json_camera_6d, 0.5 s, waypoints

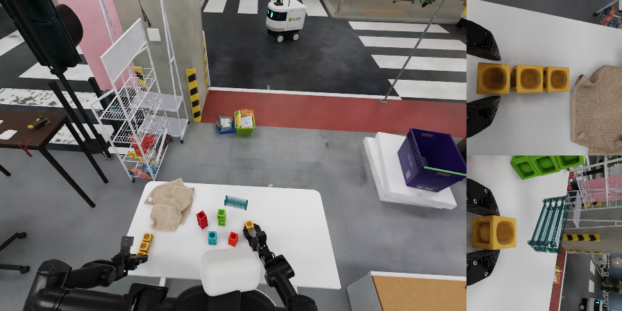R 95 423 1379, -30 -41 86, 95 -24 21, 44. L -503 544 1245, 3 20 98, 100 7 -4, 51. Camera 1335, 1 -66 -75
{"right": {"position": [0.095, 0.423, 1.379], "rotation": [-0.117, -0.879, -0.462, 0.947, -0.239, 0.215], "gripper": 0.044}, "left": {"position": [-0.503, 0.544, 1.245], "rotation": [0.080, -0.978, 0.194, 0.996, 0.072, -0.045], "gripper": 0.051}}

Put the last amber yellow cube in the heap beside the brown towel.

{"right": {"position": [0.096, 0.424, 1.379], "rotation": [-0.118, -0.877, -0.467, 0.946, -0.242, 0.217], "gripper": 0.077}, "left": {"position": [-0.456, 0.516, 1.206], "rotation": [0.080, -0.977, 0.197, 0.996, 0.071, -0.048], "gripper": 0.061}}
